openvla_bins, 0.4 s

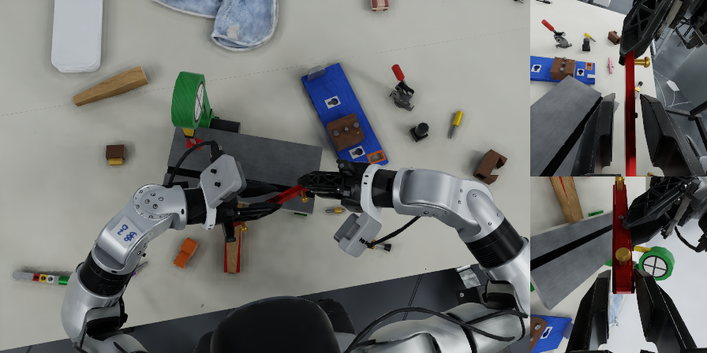R 61 11 765, -84 -6 54, -49 -33 -81, 18. L 10 31 775, 93 -8 37, 25 85 -46, 21. Camera 926, 0 -26 -97

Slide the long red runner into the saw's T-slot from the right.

128 128 128 129 128 128 0 118 129 124 128 128 128 65
